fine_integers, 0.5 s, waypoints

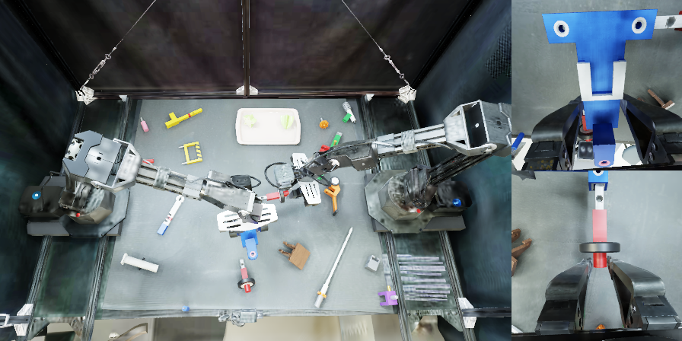R 11 -120 87, -9 46 -88, 98 20 0, 16. L -100 0 83, 0 0 -100, 18 -98 0, 44. Camera -319 -5 974, 41 -2 -91, -2 -100 2
1146,-11970,8678,-17228,-21185,-4324,1580,-9994,-47,8274,31232,2909,20,4381

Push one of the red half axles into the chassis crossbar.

933,-11295,8611,-17247,-21150,-4309,0,-9977,-39,8270,31244,2943,31,0
